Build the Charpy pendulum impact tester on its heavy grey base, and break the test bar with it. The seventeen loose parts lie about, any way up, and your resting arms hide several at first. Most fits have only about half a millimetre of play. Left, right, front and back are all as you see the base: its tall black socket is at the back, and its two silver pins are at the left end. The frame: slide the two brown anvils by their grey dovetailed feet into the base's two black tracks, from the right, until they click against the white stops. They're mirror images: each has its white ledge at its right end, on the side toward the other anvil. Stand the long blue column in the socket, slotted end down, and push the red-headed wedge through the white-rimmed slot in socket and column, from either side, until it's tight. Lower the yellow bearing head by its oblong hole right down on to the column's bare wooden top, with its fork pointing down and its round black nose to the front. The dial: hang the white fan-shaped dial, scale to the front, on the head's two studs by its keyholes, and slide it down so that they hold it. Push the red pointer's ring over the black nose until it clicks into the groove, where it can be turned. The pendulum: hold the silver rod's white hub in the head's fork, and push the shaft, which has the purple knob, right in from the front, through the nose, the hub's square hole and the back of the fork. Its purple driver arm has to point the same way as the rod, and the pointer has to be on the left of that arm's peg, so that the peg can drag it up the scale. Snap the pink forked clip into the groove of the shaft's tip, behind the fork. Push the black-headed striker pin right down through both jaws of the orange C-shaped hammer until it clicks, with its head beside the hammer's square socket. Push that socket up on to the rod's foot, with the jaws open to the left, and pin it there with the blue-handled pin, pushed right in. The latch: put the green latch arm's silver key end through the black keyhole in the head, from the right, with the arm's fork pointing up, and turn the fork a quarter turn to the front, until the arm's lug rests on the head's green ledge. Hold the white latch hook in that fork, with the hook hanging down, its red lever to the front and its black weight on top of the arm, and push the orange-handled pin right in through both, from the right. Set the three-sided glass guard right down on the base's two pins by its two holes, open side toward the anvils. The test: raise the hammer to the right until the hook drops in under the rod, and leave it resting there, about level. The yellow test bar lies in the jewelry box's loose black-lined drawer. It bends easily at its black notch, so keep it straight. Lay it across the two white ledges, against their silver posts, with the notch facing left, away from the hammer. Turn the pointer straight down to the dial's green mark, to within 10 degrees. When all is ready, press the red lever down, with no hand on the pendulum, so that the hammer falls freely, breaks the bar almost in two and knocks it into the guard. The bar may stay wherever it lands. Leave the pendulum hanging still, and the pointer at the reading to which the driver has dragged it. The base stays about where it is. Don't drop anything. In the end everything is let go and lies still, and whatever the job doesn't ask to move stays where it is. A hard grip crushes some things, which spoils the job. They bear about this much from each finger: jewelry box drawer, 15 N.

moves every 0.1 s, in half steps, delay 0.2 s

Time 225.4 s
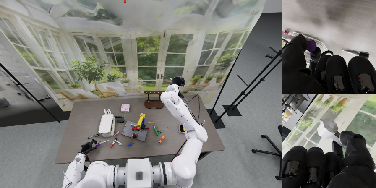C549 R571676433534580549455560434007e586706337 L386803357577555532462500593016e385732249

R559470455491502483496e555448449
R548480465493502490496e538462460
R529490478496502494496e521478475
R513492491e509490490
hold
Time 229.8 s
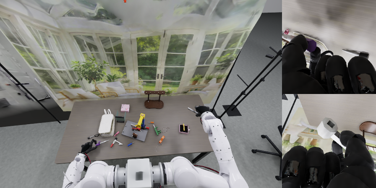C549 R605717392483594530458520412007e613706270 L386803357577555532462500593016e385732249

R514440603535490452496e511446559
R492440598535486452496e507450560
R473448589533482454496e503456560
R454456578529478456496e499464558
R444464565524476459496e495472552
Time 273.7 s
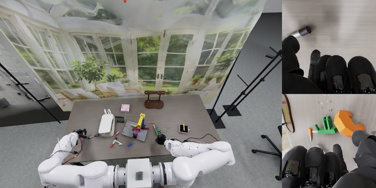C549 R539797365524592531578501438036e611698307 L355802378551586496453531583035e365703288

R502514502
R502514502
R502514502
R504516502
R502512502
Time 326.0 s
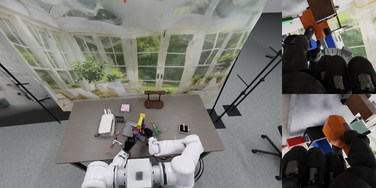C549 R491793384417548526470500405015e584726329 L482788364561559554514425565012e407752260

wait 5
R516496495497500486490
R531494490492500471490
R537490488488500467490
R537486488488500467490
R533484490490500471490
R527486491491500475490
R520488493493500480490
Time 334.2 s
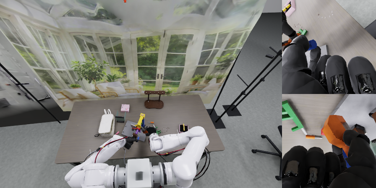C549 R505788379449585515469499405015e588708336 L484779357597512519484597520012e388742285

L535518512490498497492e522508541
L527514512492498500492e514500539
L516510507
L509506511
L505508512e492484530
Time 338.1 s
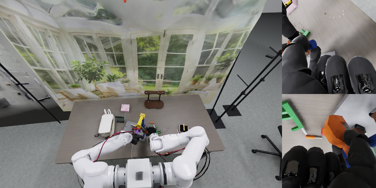C549 R505788379449585516469499405015e588708336 L496785367597512521485598514012e390736308

L502500504
L502500506
L504500508
L503500510
L504500508
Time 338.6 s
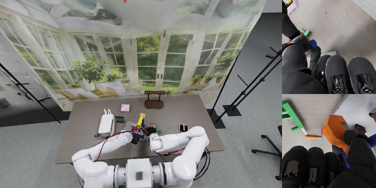C549 R505788379449585516469499405015e588708336 L496785367597511521485598514012e391736308

L502500506
L502500504e497492510
L502500504e497492510
L502500504
L502500504
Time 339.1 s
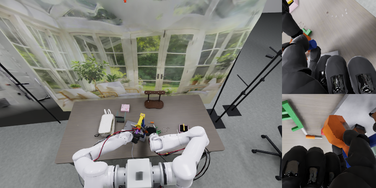C549 R505788379449585516469499405015e588708336 L497785369597511521485598514012e392736310

L502500504
L502500504
L502500506
L502500508
L502500506
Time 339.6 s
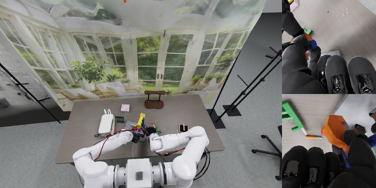C549 R505788379449585516469499405015e588708336 L497785370597511521485598514012e392736311

L504500506
L504500506
L502500506
L502500506
L502500506
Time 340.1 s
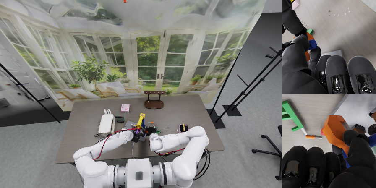C549 R505788379449585515469499405015e588708336 L498785371597512521485598514012e393736312

L502500506
L502498506
L502498506
L502498504
L500500500
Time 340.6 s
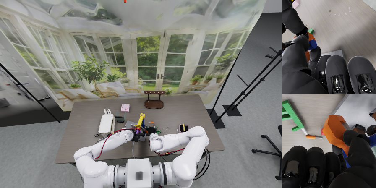C549 R505788380450585516469499405015e588708336 L498785372597512521485598513012e393736312

hold
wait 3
L500500500500500500518
L500500500500500500518
L500500502500500500513
hold
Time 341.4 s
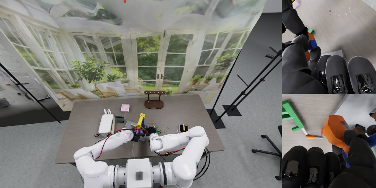C549 R505788379449585515469499405015e588708336 L498785372597511521486598513017e393736312

hold
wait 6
L478498495
L457494490
L445480479
L448466469
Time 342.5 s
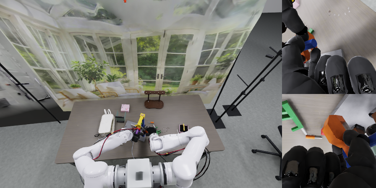C549 R505788379449585515469499405015e588708336 L496785371597511521486598513024e391735311

L469466454
L487476449
L501480450
L500488472
L499506482
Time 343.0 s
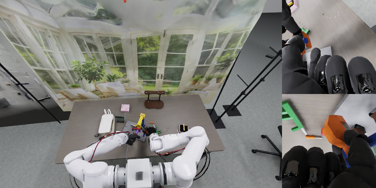C549 R505788379449585515469499405015e588708336 L488779362597512521485598514024e382729304

L499518484
L501522480
L501518482
L501516486
L499514488
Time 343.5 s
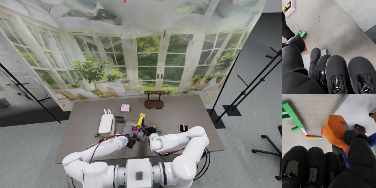C549 R505788379449585515469499405015e588708336 L488780358597511521485598514024e381729302

L499514488
L499514488
L499512490
L498508494
L498504498e502508492
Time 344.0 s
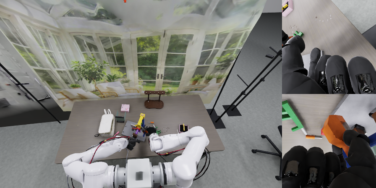C549 R505788379449585515469499405015e588708336 L488783355597511521486598514024e381730300

Le502508492
hold
hold
hold
R488506503503500512490
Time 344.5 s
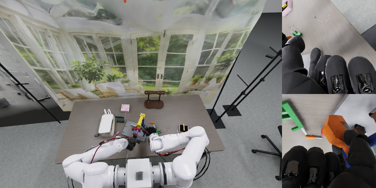C549 R505788379449585515469499405015e588708335 L488784355597511521485598514024e381731299

R477514509507500522490
R473518509511500527490
R471516508511500527490
R469514508508500529490e484526501
R469512510508500529490e482526501
R482508505507498514490
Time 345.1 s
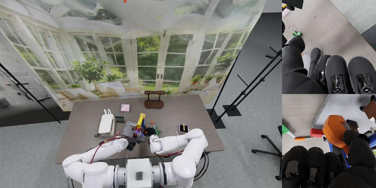C549 R500791381434572521470500405015e587714334 L488784355597511521486598513024e381731299

R484506503505500512490
R482504507505500516490
R480506505507500518490
R488504503503500510490
R490502501502500508490
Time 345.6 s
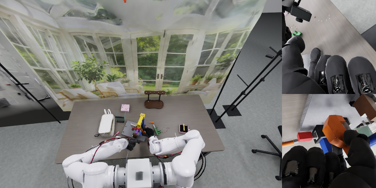C549 R495793383424560524470500405015e584718334 L488784355597511521485598513024e381731299

R488500503503500510490
R484502505505500512490
R484502505505500514490
R488500503503500510490
R494500502
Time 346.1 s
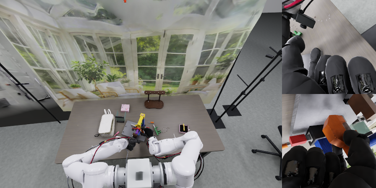C549 R491793384418550527470501405015e582722333 L488784355597511521485598513024e381731299

R496500500
hold
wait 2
R498498498500498502518
R498498500500498502518
R500500500500500500514
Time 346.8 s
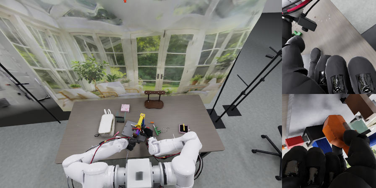C549 R490793385416548527469501405015e581724333 L488784355597511521485598513024e381731299

R504504500
R502504498
R502504498
R502504498
hold
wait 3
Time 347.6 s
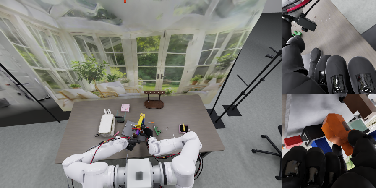C549 R490793385416547527470501405027e581724333 L488784355597511521485598513024e381731299

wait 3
R514492495
R527484491
R522484493
R516484497
R514484495
R516486495
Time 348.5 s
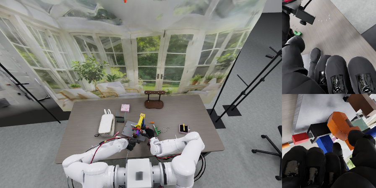C549 R494792383416547527470500405027e585721332 L488784355597511521485598513024e381731299

R514488497
R512488497e519498485
R510488499e519498485
R512490497
R510490497
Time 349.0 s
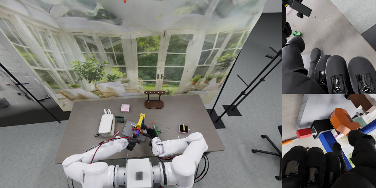C549 R498789382416547527470501405027e589719330 L488784355597511521485598513024e381731299

R504492498
R500496502
R498496502
R498496502
R498496502
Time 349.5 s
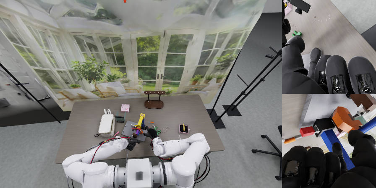C549 R500788382416547527470500405027e591719328 L488784355597511521485598513024e381731299

R498496502
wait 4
L496500502e498500498
L483502511504498502500e494498492
L463506524508494504500e489494481
L442510535510490507500e484492469
L420514542512486509500e478486461
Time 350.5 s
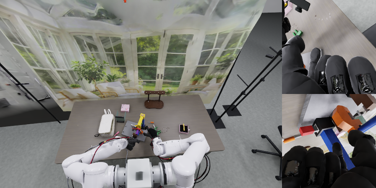C549 R500788382416547527470501405028e591719328 L487784355597512521485598515024e381731298

L399516544515486513500e475480452
L379516545519486517500e471472448
L363514542521488523500e469464446
L348512537520492529500e469456446
L338508531520496535500e469448448
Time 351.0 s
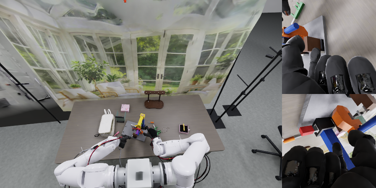C549 R500788382416547527470501405028e591719328 L463787367592518534472592527024e374725288

L332500527520502541500e471438454
L335490519519508545500e472430462
L339480517517514551500e474424470
L351472514515522555500e477420485
L369464517511530557500e482418497
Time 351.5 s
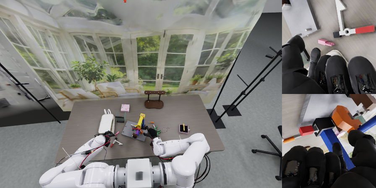C549 R500788382416547527470501405028e591719328 L427787374584539537447573543024e368713277

L391460518507534558500e485418511
L412454525505538558500e491422526
L438454531503542556500e496426536
L456454538501544554500e502436544
L479454547501546552500e504432562
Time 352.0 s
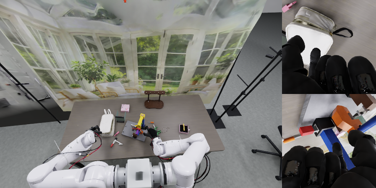C549 R500788382416547527470501405028e591719328 L396777379561577519435534568024e364694278

L497454558501554558500e509418585
L512450569500560564500e516404607
L528450578500562566500e521392625
L542450580502562566500e528384638
L554454579505558560500e532376642
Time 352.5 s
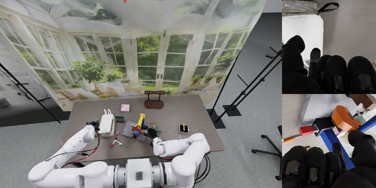C549 R500788382416547527470501405028e591719328 L393772384541591506448518583024e364694281

L559464563504542540500e535370628
L550486539503526522500e534368606
L539496526501518514500e531366590
L531500516499512510500e530362580
L520498509500508506500e526358570
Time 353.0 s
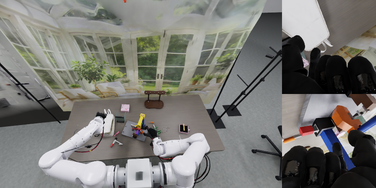C549 R500788382416547527470501405028e591719328 L405764399503600500480501598024e367698297

L508500502e523356559
Le521354555
Le521354555
Le521354555
Le521354555
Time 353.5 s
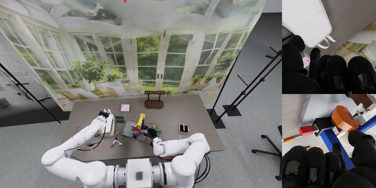C549 R500788382416547527470501405028e591719328 L409764401499600500486500599024e368699301

Le521354555
L500498502502500500500e500500500
L501490510504504504500e502502502
L505478520510510509500e502506504
L510466533513514513500e504510508
L512456541515516517500e505512512
L511444547519518521500e507514514
L507434550521518525500e509518513
L505428550522516529500e509522515
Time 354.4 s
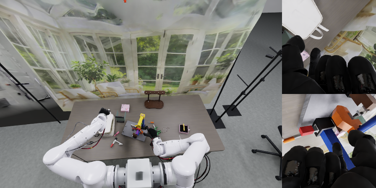C549 R500788382416547527470501405028e591719328 L410757408487599511498489599024e369701302

L501422552524514531500e511524515
L495416550526512534500e511524513
L483410547526508536500e511526513
L474406541526502538500e513528511
L464404534526496538500e514530509
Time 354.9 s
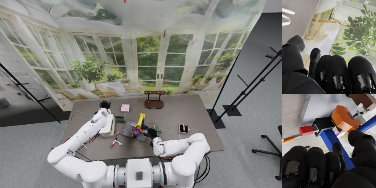C549 R500788382416547527470501405028e591719328 L409737421461586534518471594024e371706306

L456404526524492535500e514532509
L445408515520486533500e514532507
L438412506520482533500e514532505
L432418498518478531500e514530503
L431428488515476527500e514528501
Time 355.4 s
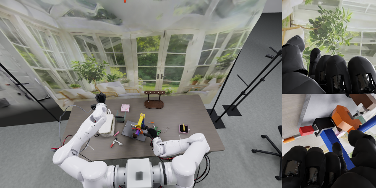C549 R500788382416547527470501405028e591719328 L400715428435561546525460588024e375712308

L431434482513476523500e512526499
L433444478511476521500e512524499
L439456477507476516500e510520499
L451468477505480512500e508516498
L465476482506486508500e506512498
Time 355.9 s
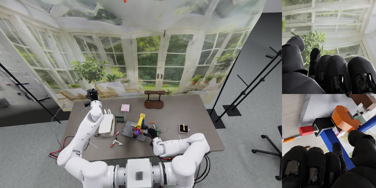C549 R500788382416547527470501405028e591719328 L381695424413534535517454587024e378719308

L479488489502492504500e504508498
L490496495e502504500
hold
hold
hold
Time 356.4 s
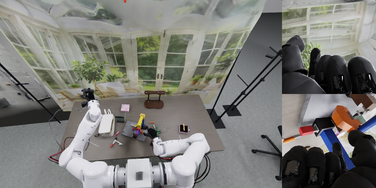C549 R500788382416547527470501405028e591719328 L375690421408528528512453587024e379722308

hold
L506510502502500496500e506508502
L520540505507498484500e520526507
L540584506510496469500e539548512
L562628501511492453500e561570511
L581668491509488438500e582586507
L598700475506482426500e600592498
